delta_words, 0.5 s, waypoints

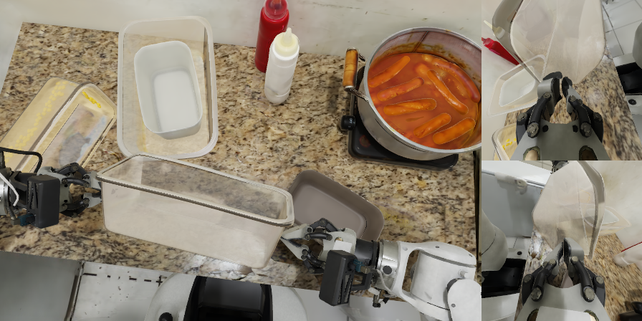R 72 607 21, -95 19 27, 21 -26 94, 0. L -226 611 99, 93 37 6, -10 40 -91, 0. Camera 771, 0 97 24, 100 0 0

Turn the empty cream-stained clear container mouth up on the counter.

R left 19 up 8 near 5 tipaway 5 ccw 3 L left 5 up 6 near 10 tipaway 5 cw 1 tipright 1
